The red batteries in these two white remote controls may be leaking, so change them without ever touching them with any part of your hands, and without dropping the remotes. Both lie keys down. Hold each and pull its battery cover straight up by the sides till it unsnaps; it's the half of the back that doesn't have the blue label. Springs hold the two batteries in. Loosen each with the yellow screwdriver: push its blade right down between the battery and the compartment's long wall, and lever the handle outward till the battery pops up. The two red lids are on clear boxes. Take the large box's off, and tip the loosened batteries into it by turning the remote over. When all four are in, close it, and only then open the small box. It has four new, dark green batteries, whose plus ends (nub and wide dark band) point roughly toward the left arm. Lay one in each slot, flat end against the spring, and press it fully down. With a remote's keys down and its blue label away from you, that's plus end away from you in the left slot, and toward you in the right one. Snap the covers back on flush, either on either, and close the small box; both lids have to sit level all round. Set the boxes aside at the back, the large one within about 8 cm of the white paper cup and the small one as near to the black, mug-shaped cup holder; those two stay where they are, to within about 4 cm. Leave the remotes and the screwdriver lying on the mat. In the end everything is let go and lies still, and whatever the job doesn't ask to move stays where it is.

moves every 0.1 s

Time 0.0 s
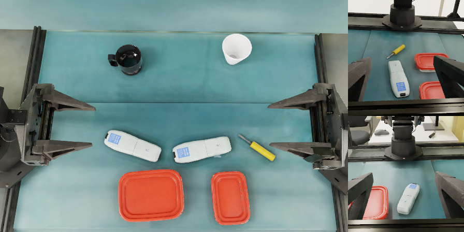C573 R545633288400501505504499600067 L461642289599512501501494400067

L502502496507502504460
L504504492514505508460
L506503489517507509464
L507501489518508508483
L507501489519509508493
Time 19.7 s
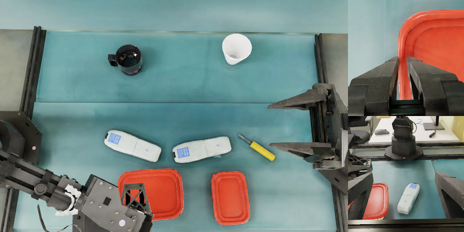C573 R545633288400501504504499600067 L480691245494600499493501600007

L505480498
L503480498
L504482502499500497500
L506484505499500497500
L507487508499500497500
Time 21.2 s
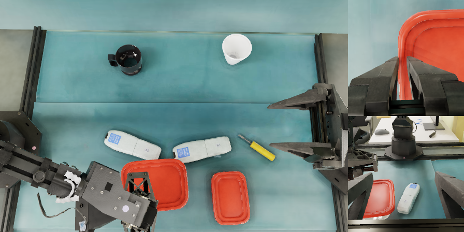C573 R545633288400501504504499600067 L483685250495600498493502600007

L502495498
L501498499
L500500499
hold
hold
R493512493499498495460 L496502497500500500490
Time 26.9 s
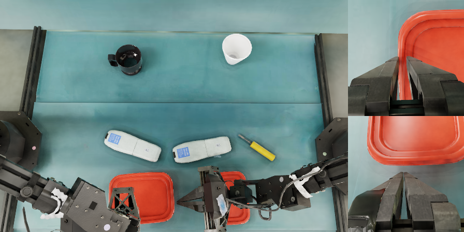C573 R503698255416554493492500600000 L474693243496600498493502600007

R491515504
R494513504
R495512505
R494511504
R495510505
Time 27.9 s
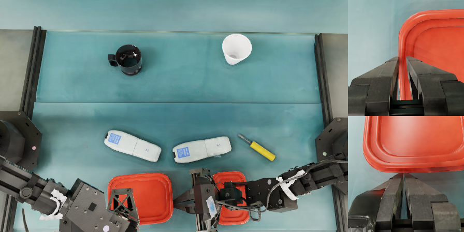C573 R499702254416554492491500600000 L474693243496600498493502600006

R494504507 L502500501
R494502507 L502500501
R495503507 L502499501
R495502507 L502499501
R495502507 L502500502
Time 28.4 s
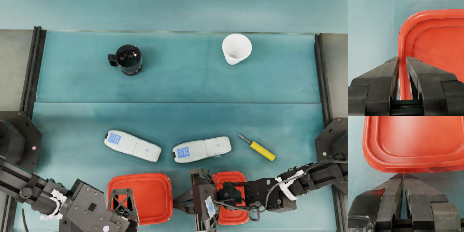C573 R498702254417555492491501600000 L474693243495600498493502600006

R495502507 L502499501
R495501506 L502499501
R495500506 L502500501
R495500506 L502499501
R496501507 L502500501
R496500506 L502500502
R496500507 L502499501
R496500507 L502500501
R496500507 L502499501
R496500506 L502499501
R496500506 L501500502
R496500506 L502499501
R496500506 L504498501
R496500505 L505497501
R497499505 L505496501
R497499505 L507495501
R498500505 L508493500
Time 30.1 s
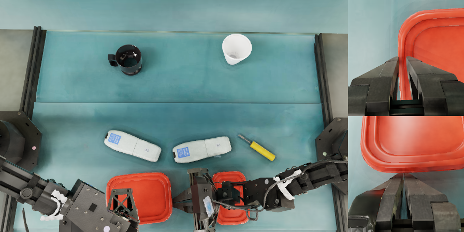C573 R498703255417555493492500600000 L473693243494600499493501600006

R498500504 L509491500
R498500503 L509489499
R499499502 L510487499
L509489499499500497494
L508491498499500497494
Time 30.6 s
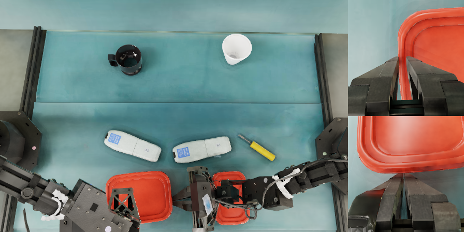C573 R497703256417555494493500600000 L474692243493600499493500600006

L508491498499500497494
L508491498499500497494
L508491498498500497494
L508491498498500497494
L507492498498500497494
L507492498499500497494
L507492498499500497494
L506494499
L506494499
L504495499
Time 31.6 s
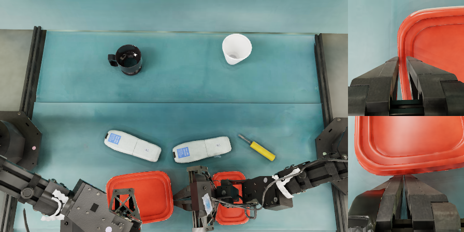C573 R497703256417555494493500600000 L475691243494600499493501600007

L504494500
L504495500
L504495500
L504495500
L503495499
L504495500
L503495500
L503495500
L504495500
L504493499
L504490500
L504488499
L503488500
R500499498 L500489500
R500499498 L498490501
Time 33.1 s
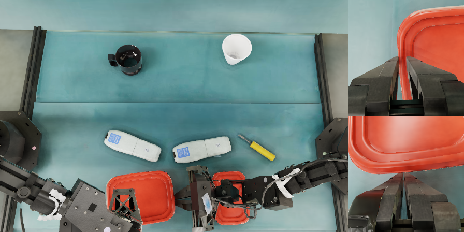C573 R497703256416555494493500600000 L476688243496600499493501600007

R500499498 L498492501
R500500499 L498495500
L497497501
R501501498 L497497500
R501500498 L497498501
L497498500
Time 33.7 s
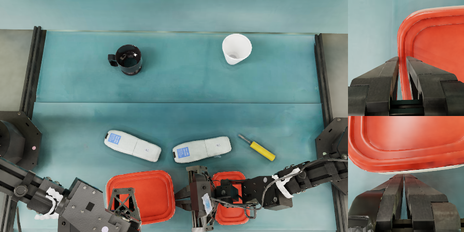C573 R497702256416554494493500600000 L476687243496600498493501600007

R502501499 L497499500
L498499500
hold
L498501500
L498500499
R502501499 L498501499
L499501500
L498501499
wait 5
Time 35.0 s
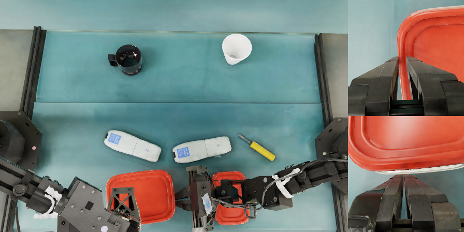C573 R497702256416554494493500600000 L476686243497600498493501600007

hold
hold
hold
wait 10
L500500500500500496494
L499500500501500492494
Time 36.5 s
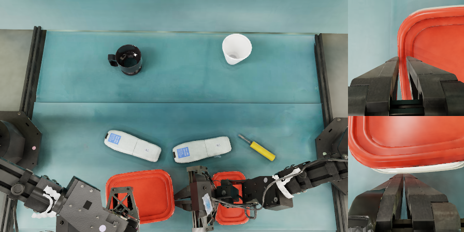C573 R497702256416554494493500600000 L475686243499600498493502600007

L499499499501500489494
L499500499502501489494
L498501500502501489494
L498501500502501489494
L498501500502501488494
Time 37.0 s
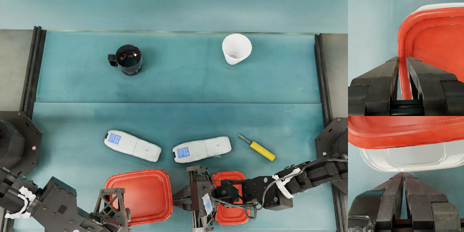C573 R497702256416554494493500600000 L474686243515599500492501600007

L498501500502501488494
L498501499502501489494
L498501500502501489494
L499502500502501493494
L500502500501502497494
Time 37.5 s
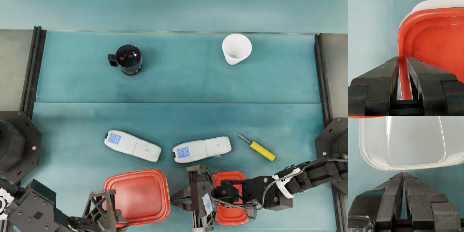C573 R497702256416554494493500600000 L473686243530596502492501600007

L500503501
L501502501
L501502501
L501502501
L500502501
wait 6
L502499500
L502496499
L503491499
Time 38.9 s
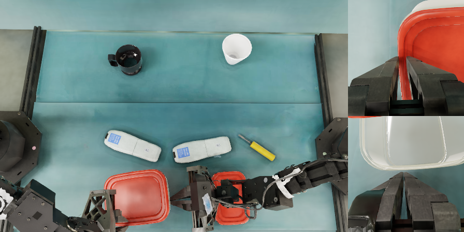C573 R497702256416554494493500600000 L473686243530595502494500600007

L504486498
L504486501499499501494
L503487503498498503494
L503489506497498504494
L503490507497498505494
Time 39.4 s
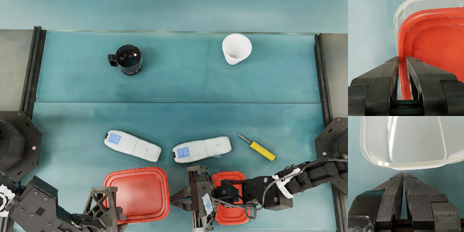C573 R497702256416554494493500600000 L473684245524597502495499600007

L504489506497498505494
L503490504498498504494
L504491501498498501494
L503494499
L503495498
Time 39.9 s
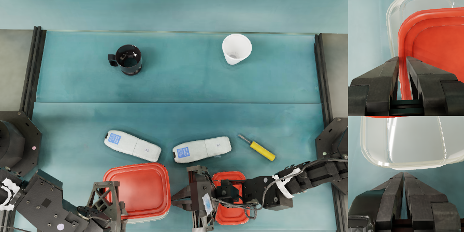C573 R497702256416554494493500600000 L473682247520598502494499600007

L503494498
L503494498
L502495498
L502496499
L501498500
L501498500
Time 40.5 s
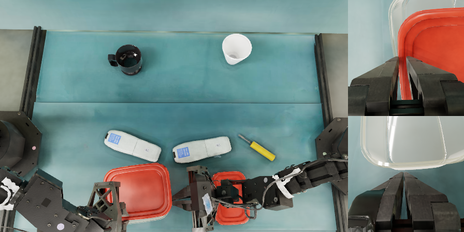C573 R497702256416554494493500600000 L474681246521598501494500600007

hold
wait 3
R507496501 L507501514500494502494
R514491502 L513503527499488503494
R515488502 L515504530499486504494
R523485502499498497540 L515507530499486504494
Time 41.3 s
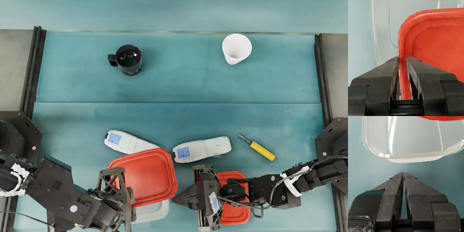C573 R501700257417555494493500600005 L478680254519598502481502598007

R531482506498497493540 L513510528499487505494
R536481508498497490530 L514511529499487505494
R526488509498499492511 L510509521500490504494
R526490511498499492500 L509509520499490503494
R531489513498498490500 L510509522499490503494
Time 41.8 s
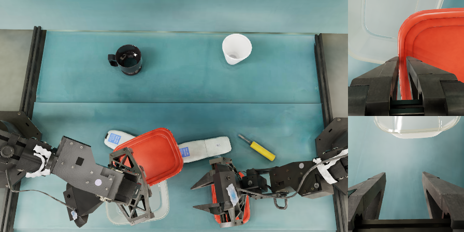C573 R514693258424564488488504599039 L484682265515599502464503593007

R535485515498498488500 L513510528498488504494
R526490512499499491500 L510509522499490504494
R527491511500500492500 L509509521499490503494
R532491512500499490500 L511509522498490503494
R537487513500499489500 L513509527497488503494
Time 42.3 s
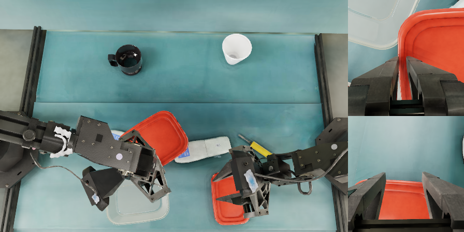C573 R527685262434573484485508599039 L490683276512599502450504586006

R527493511500500491500 L510509522498490503494
R527494512503499492500 L510509521498491503494
R531492513503499491500 L512509521498491503494
R536489515503500491500 L513510527498489503494
R527493511502500493500 L509509522498491502494
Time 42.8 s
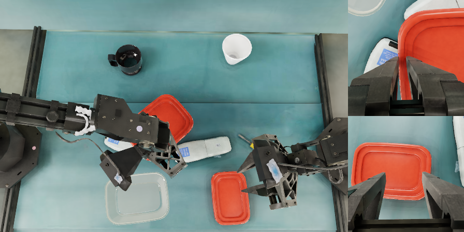C573 R541679267442580484483507598039 L495685287509600501437505577006

R528494511502500492500 L510508521498491501494
R531492512503500492500 L512508522497491501494
R536490515504500491500 L514509525497490502494
R526494511503501493500 L509508521498492502494
R527495511504501493500 L510508521498492501494
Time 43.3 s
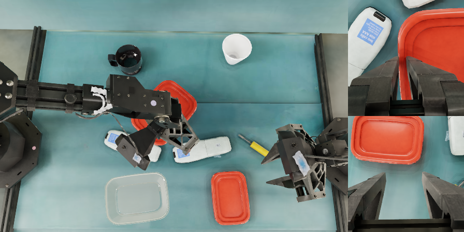C573 R553672271448584487482504598039 L501686297509600499427508568006

R531493512505501492500 L512508522497491501494
R536490513506500492500 L514509527497490501494
R526494509504500493500 L509508521498492501494
R513499503502500495500 L511509523498492501494
R503503500501500497500 L515510526497491500494
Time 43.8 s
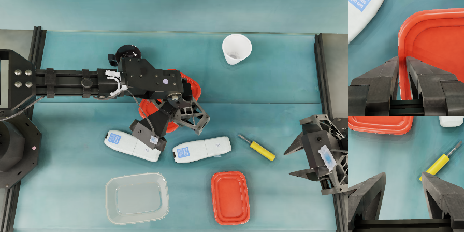C573 R564668275453588492482499598039 L507688307510599497419510558006

R500504499500500497500 L515510526496490500494
R499504499500500497500 L509518522497492502494
R500505500500501497500 L505523513498495503494
R499505500500501497500 L503525505498497503494
R499503500 L503521502498498502494
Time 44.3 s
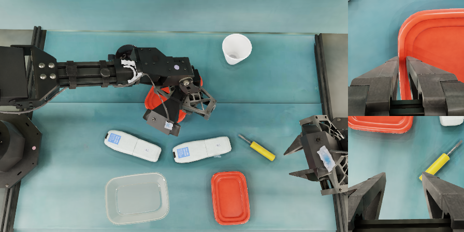C573 R564669275454588493482499598039 L510695315508600494414510550006

L504517501
L502514503499498502494
L502513501
R499498500 L500512500
L500511499
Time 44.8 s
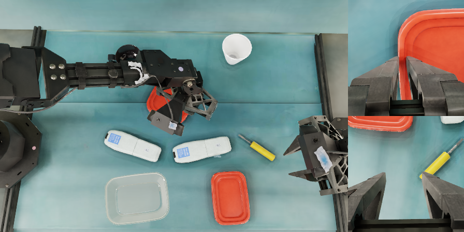C573 R564669275455589493483499598039 L511700316507600494413509549006

L500510499
L499510498
L498510498
L498509498
L498507498
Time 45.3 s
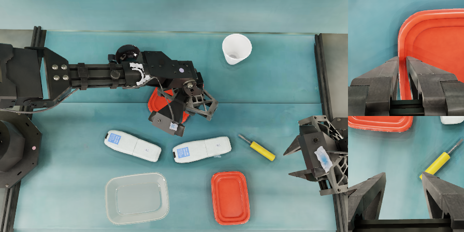C573 R564669275455589493483499598039 L512701316507600494413509548006

L497506498
L497506498
L496506498
L497506498
L497504498
L498502499
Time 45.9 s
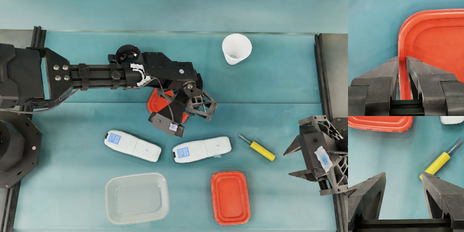C573 R564669275455589493483499598039 L511703316507600493413509548006

L499501499
hold
L499502499
hold
L499502499
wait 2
R499500500
R498501500
R498500500489520498500
R499500500479540496500
R500500500473551495500
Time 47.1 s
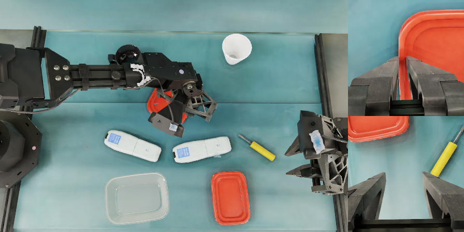C573 R564669275455589492516517597039 L511703316506600493413509548006

R500501500473553494500
R500500500473553495500
R500500501473552495500
R500501500473552495500
R500500501472553495500
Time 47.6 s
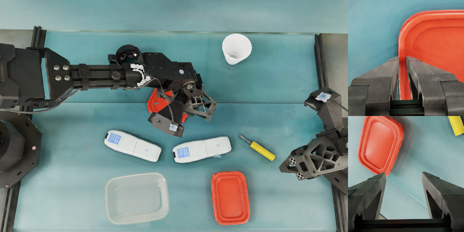C573 R564669274455589491583545533039 L511703316506600493413509548006

R501501500473552494500
R502502501473552494500
R502502501473552494500
R502502501473553494500
R496501502485535489528
